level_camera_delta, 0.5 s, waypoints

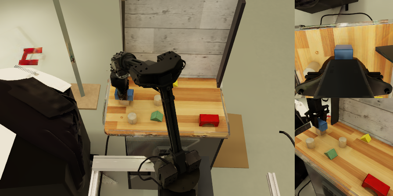R -78 759 595, 1 100 -1, 11 1 99, 29. Camera 809, 0 80 60, 100 0 0

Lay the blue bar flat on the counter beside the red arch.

R506477501501503502471
